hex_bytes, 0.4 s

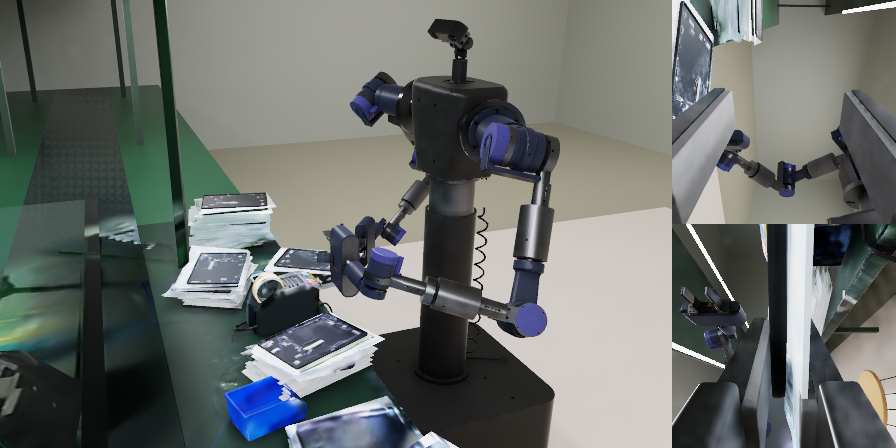R 56 829 1971, -35 0 -94, 0 100 0, 8. L -22 629 1580, -34 0 94, -1 -100 0, 46. Camera 930, 0 34 94, 100 0 0

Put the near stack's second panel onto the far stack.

8EF4AC8987F56AF80BFFF8008008008008008007E8
